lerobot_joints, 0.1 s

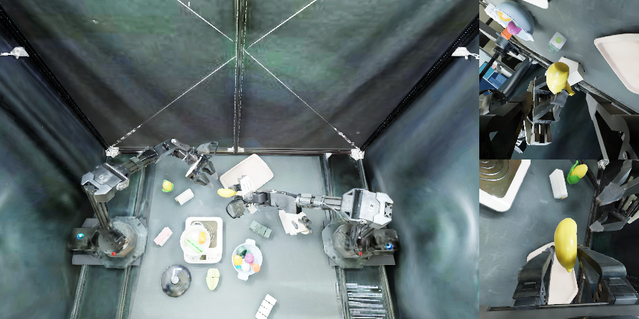R joints -19 7 25 -39 9 -16, 182 15 126, 32 69 -65, 69 30 66, 30. L joints 56 16 16 -69 76 82, 216 91 153, -51 -75 -41, 79 -22 -57, 60. Camera -195 17 1220, 43 -3 -90, 0 -100 3
{"right_j1.pos": -19.3, "right_j2.pos": 6.9, "right_j3.pos": 25.2, "right_j4.pos": -39.4, "right_j5.pos": 9.1, "right_j6.pos": -16.0, "right_grip.pos": 49, "left_j1.pos": 56.5, "left_j2.pos": 15.8, "left_j3.pos": 16.4, "left_j4.pos": -69.2, "left_j5.pos": 76.0, "left_j6.pos": 81.6, "left_grip.pos": 98}

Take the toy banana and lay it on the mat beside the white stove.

{"right_j1.pos": -19.3, "right_j2.pos": 6.9, "right_j3.pos": 25.2, "right_j4.pos": -39.4, "right_j5.pos": 9.1, "right_j6.pos": -16.0, "right_grip.pos": 0, "left_j1.pos": 53.0, "left_j2.pos": 14.6, "left_j3.pos": 19.9, "left_j4.pos": -71.6, "left_j5.pos": 70.0, "left_j6.pos": 85.6, "left_grip.pos": 100}
